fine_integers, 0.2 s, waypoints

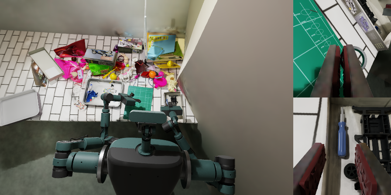R 439 -167 90, 64 6 -77, 10 -100 0, 23. L 454 80 114, 16 -80 -58, -56 -56 61, 2. Camera 46 1 1324, 34 1 -94, 6 -100 1
43933,-16673,9019,-29214,-1439,-10532,2308,45442,7963,11404,21667,-5830,5146,156

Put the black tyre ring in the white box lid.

43905,-16931,8691,-29210,-1458,-10567,2171,41124,1750,15870,18518,-5109,4982,0
